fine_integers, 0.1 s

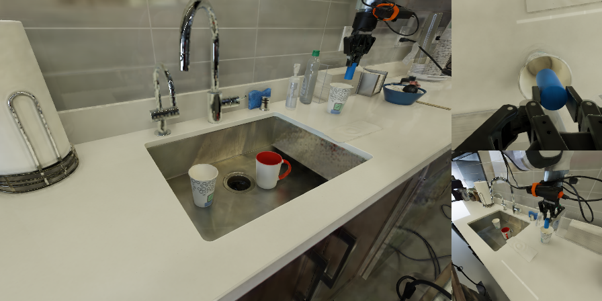R 615 -264 202, 0 0 -100, 11 99 0, 29. Camera 96 600 336, 73 -44 -52, -50 -86 2
61456,-26368,20225,1779,31346,34,2898

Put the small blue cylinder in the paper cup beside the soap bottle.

62334,-26796,19129,2131,31378,127,11
